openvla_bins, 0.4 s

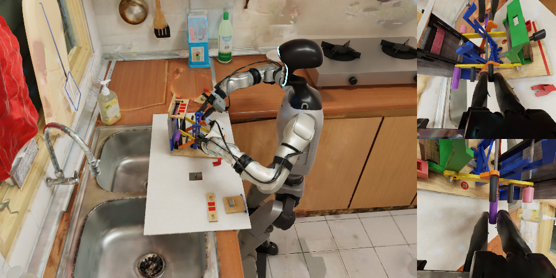R -31 -95 1434, -68 72 14, -71 -59 -38, 13. L -31 12 1282, -34 -5 94, 79 53 31, 8. Camera 919, 0 -77 -64

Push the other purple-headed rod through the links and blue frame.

128 130 126 128 128 128 0 128 128 128 128 128 128 0
